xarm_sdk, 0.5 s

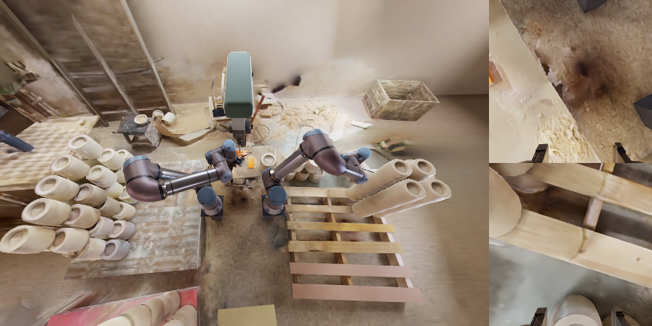R 243 -809 367, 0 1 -100, -25 97 1, 61. L 232 74 471, 0 1 -100, -88 48 1, 61. Camera -340 -8 1534, 51 -1 -86, -1 -100 0
right.set_servo_cartesian([242.7, -809.3, 366.6, 179.7, 0.2, -165.4])
right.set_gripper_position(588)
left.set_servo_cartesian([231.9, 73.6, 470.7, 179.7, 0.2, -118.4])
left.set_gripper_position(587)

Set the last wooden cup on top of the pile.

right.set_servo_cartesian([242.8, -809.2, 366.4, 179.7, 0.2, -165.4])
right.set_gripper_position(586)
left.set_servo_cartesian([274.5, 192.0, 589.9, 179.9, 0.1, -118.6])
left.set_gripper_position(582)
